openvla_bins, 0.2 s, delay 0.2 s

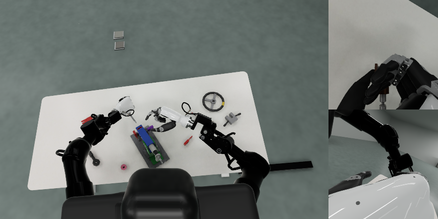R -63 64 951, -88 42 -23, -44 -90 3, 43, tips -36 114 223, -29 172 204, -40 120 159, -60 125 150, -80 130 142. L -220 -1 1288, -10 19 98, 81 -56 19, 31, tips 36 120 224, 31 168 207, 41 123 159, 61 128 151, 82 135 145. Camera 1224, -2 -41 -91

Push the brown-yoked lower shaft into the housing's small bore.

128 128 128 128 128 128 119 128 128 128 128 128 128 128 128 128 128 128 128 128 128 128 127 127 128 128 128 127 0 128 128 128 128 128 128 128 128 128 128 128 128 128 128 128
